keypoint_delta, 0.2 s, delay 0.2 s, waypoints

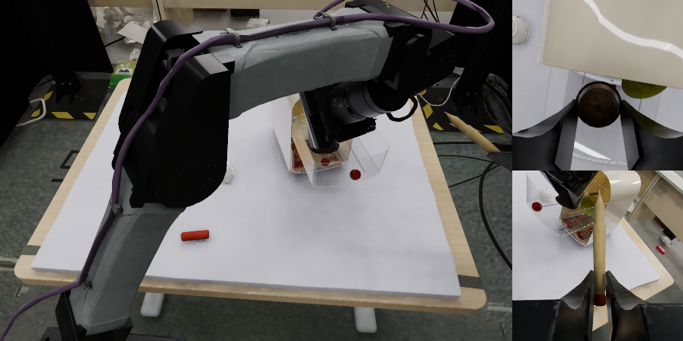R 328 362 347, -82 -1 57, 53 -39 75, 11. L 103 416 445, -28 73 63, 92 0 40, 44. Camera 557, -2 75 66, 100 3 0

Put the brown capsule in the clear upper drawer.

R500500500506496508494504492 L501500500491500496511500505
